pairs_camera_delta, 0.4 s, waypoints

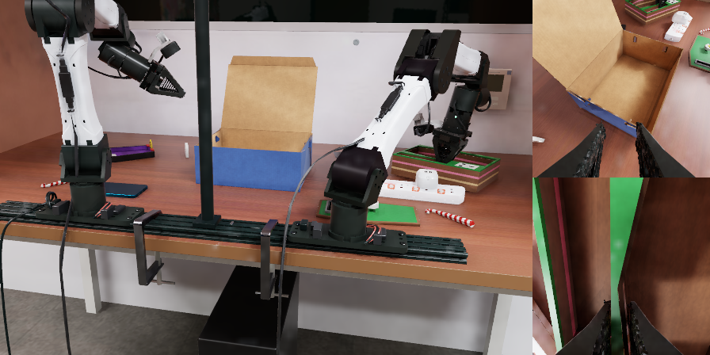R 442 -34 1153, -16 91 38, 65 -19 74, 11. L -211 -207 1114, 82 45 35, 23 30 -92, 24. Camera 367, 1 -95 -31

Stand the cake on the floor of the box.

R: position x=-35 y=-61 z=-25 rotation rx=+1.7 ry=+0.4 rz=-1.4 grip=-11 | L: rotation rx=-0.1 ry=+0.0 rz=+0.0 grip=+1
